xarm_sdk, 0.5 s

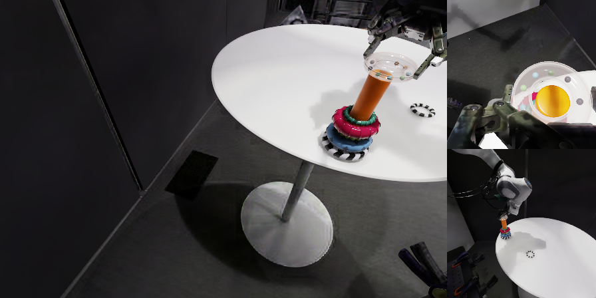R 517 96 209, -17 68 -71, 97 23 -1, 85. Camera 284 527 414, 62 -29 -73, -42 -91 1
arm.set_servo_cartesian([517.5, 95.7, 209.0, -179.2, -44.6, 103.0])
arm.set_gripper_position(823)

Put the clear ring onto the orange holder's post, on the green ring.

arm.set_servo_cartesian([521.9, 99.3, 211.4, -179.7, -44.8, 103.1])
arm.set_gripper_position(431)
